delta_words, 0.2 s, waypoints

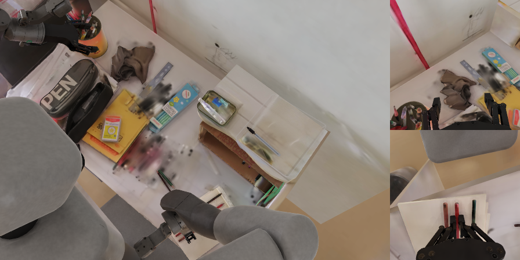R -31 1204 162, 0 100 0, -57 0 82, 4. L -297 980 668, 76 59 28, 33 1 -94, 72. Camera 1218, 0 93 37, 100 0 0

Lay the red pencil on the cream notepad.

R left 3 down 1 away 3 tipaway 0 open 11
